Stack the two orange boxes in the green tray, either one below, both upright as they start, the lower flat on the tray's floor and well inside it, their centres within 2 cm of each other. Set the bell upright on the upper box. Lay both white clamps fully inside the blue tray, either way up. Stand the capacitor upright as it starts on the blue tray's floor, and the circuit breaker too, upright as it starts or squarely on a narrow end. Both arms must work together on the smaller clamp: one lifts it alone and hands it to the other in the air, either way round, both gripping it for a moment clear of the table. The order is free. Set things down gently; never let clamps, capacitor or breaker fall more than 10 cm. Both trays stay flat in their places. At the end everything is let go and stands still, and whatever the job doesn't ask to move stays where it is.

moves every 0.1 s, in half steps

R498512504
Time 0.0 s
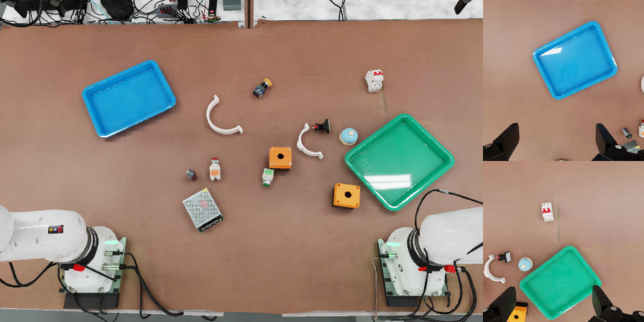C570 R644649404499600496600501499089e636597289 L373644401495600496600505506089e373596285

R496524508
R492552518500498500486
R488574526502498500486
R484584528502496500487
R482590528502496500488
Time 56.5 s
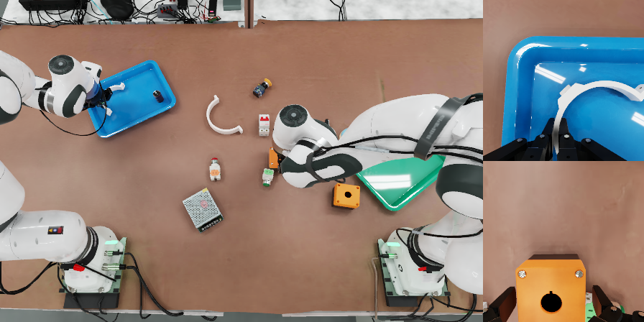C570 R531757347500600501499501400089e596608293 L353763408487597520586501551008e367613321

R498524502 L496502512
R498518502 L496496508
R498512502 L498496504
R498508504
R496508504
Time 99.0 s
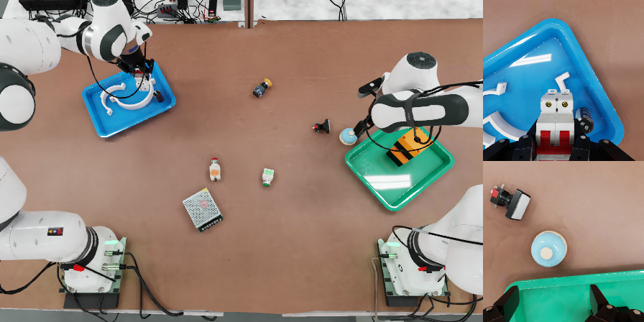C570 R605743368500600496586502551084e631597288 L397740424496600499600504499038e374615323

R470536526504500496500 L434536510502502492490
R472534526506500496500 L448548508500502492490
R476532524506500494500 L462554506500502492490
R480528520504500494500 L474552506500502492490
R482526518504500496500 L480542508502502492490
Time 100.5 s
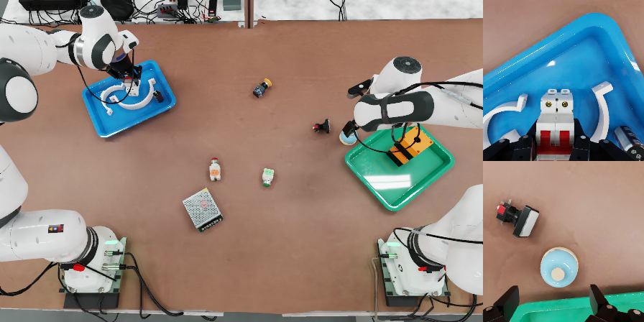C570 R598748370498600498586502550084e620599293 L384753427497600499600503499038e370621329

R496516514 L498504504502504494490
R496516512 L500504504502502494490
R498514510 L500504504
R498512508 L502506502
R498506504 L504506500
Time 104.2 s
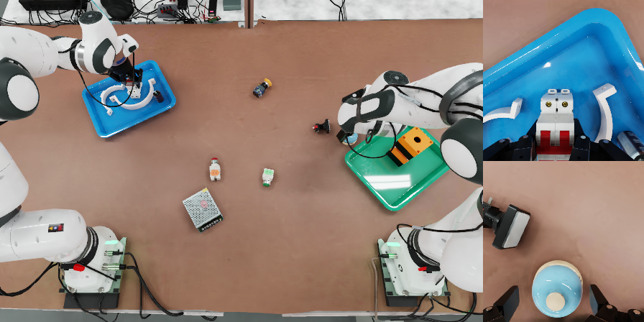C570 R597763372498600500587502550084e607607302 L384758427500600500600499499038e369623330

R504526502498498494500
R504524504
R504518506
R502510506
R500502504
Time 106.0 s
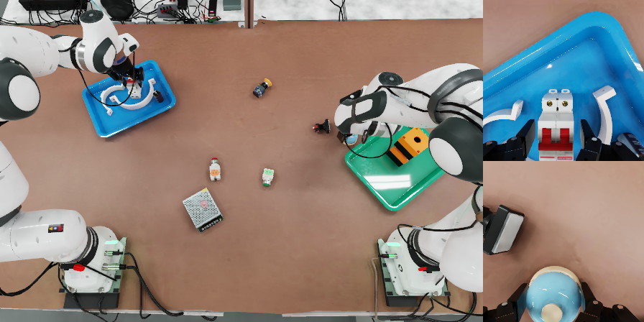C570 R598766372500600499586500550064e604609304 L384757428500600500600500498056e369623331

R500500494 L500502496
L500504496
L500504496
L500502496
L500502496
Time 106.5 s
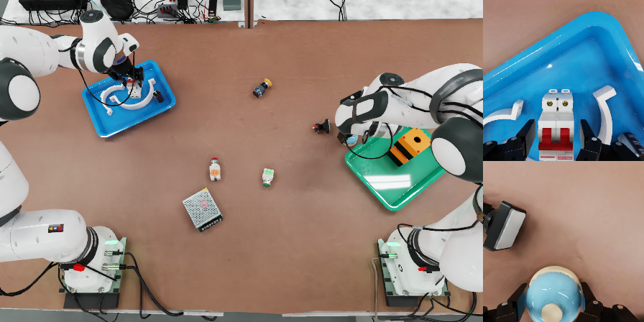C570 R598766372499600499586501550064e605609304 L384757428500600500600500498056e369623331

L500502496
L500502496
R502488502500500498460 L500490496
R502476500500500498460 L500476498
R504448500500500498460 L500450498
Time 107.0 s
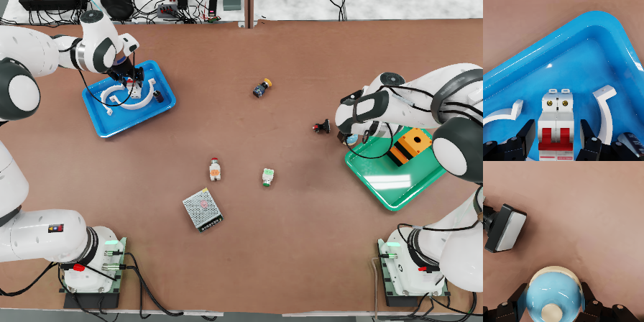C570 R598765373499600500586501551064e606608303 L384757428499600500600500498056e369622330

R506426496 L500424498
R514410486 L502402498500500500528
R520406476496504500490 L504392496500500500528
R534408466494506502490 L506410494500500498531
R544414460494506502490 L508434494500500496518
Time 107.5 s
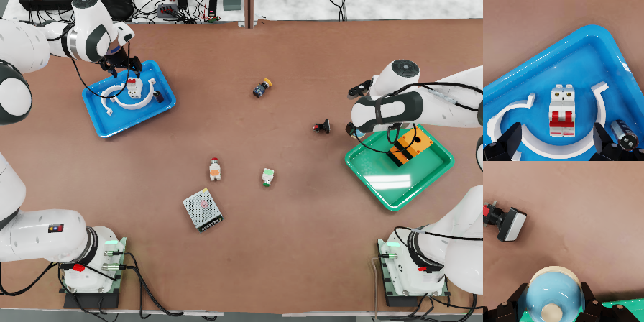C570 R601752373501600501586498552064e616601295 L383745428497600500600503498085e370618326

R550418458494506502490 L508462492500500494505
R552418460496506502490 L510482492500500494500
R550422464496508502490 L510490492498500494500
R556420468498508502490 L510492490498500494500
R562418470498508500490 L510492492498500494500
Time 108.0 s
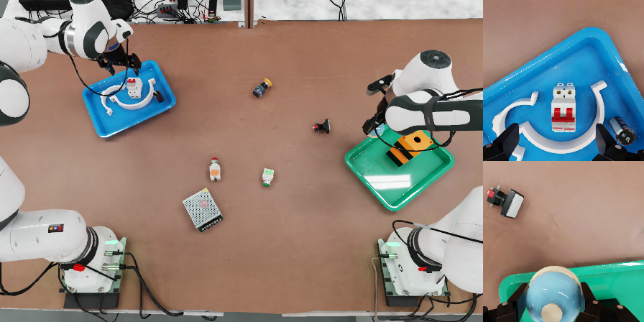C570 R612737367499600499586501550064e643596282 L382741428496600500600504498089e370616324

R564422472500508500490 L510490492500500494500
R568428470500508498490 L510490494500500494500
R574438468500510496490 L506492494
R584460464500510494490 L500492494
R592478462500510494490 L498494494
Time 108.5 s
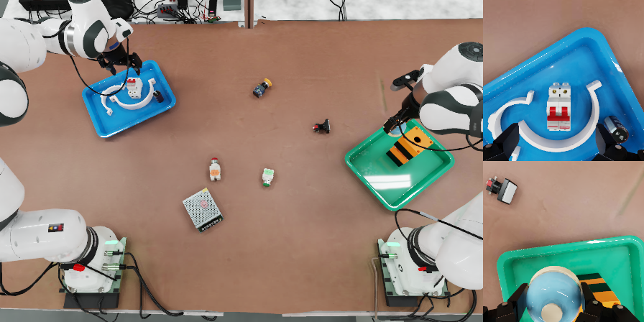C570 R622726363497600499587503549064e658598267 L384741428499600500600501499089e370616324

R592492462498510494490 L498496494
R570498470498508494490e518510454 L500498496
R564502476498506494490e512508464
R560506480498504492490
R560506480498502492490
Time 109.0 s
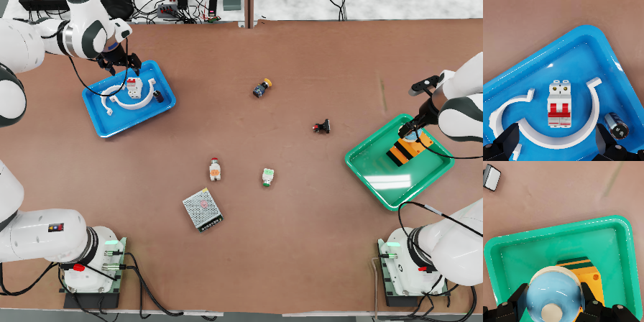C570 R634726357496600500589503545064e662600258 L384740427499600500600501498089e369615323

R556506482498502492490
R550504484498502494490
R546504486498502494490
R542502488498502494490
R540502488498502494490
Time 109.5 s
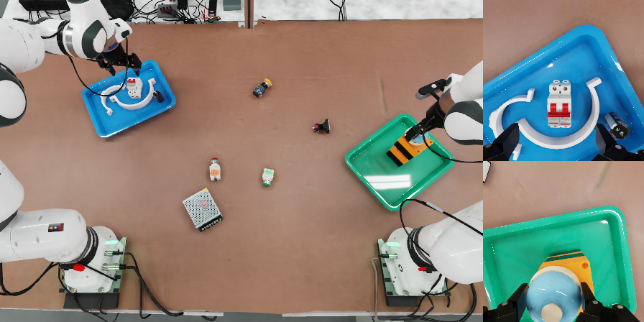C570 R639727355497600500590503544064e662601255 L384740427499600500600501498089e369615323

R536502492498502494490
R536502490498502494490
R538502490498502494490
R534500492498502494490
R530500492
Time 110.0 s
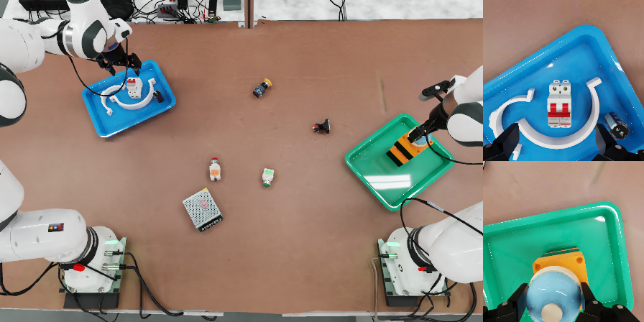C570 R641728355497600500590502544064e663601254 L384740427499600500600501498089e369615323

R526498494
R524500494
R524500496498502494490
R524500496498502494490
R520498496
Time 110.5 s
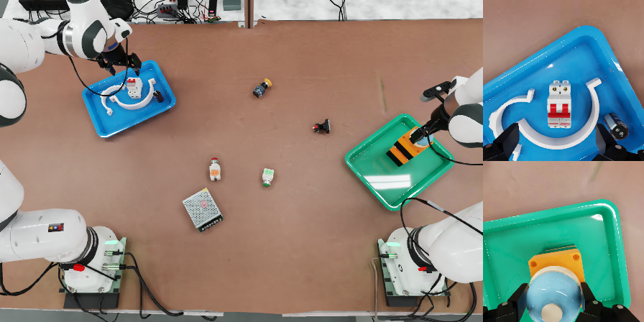C570 R643728354499600500590501545064e663601253 L384740427499600500600501498089e369615323

R514496498
R508496502
R504496504
R502498504
hold
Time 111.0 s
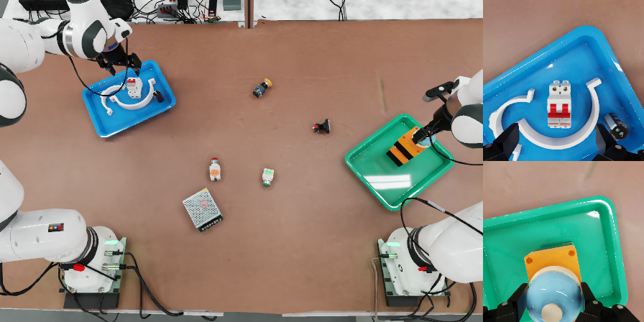C570 R644727354499600500590501543064e664602252 L384740427499600500600501498089e369615323

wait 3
R498508502
R496514502
R496520504
R496526504
R498526504
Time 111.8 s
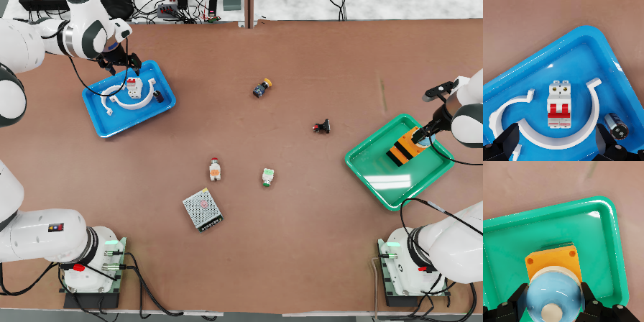C570 R644728354499600499590501543064e664602253 L384740427499600500600501498089e369615323

R498528504
R500532506
R500530506
R500528506
R500524506
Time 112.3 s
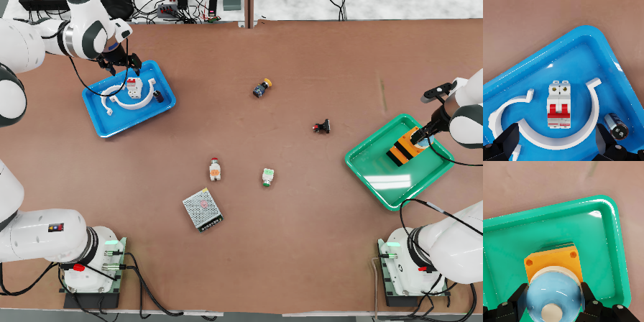C570 R644729354499600499590501543064e664602254 L384740427499600500600501498089e369615323

R500520506
R500518506
R500518506
R500518504
R502514502
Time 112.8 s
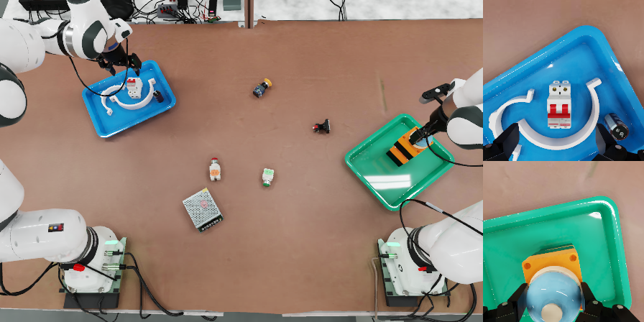C570 R644731354499600500590501543064e663601256 L384740427499600500600501498089e369615323

R502508500
hold
hold
hold
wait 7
R498496500500500502520
